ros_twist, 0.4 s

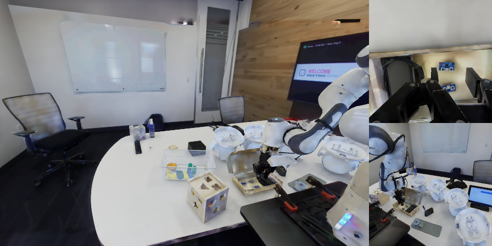R 366 0 89, -2 0 -100, 11 99 0, 41. Camera -150 634 655, 89 -29 -35, -29 -96 3

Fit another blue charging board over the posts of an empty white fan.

twist: {linear: {x: -0.001, y: 0.001, z: -0.015}, angular: {x: 0.00, y: 0.01, z: -0.04}}
gripper: {position: 0.041}
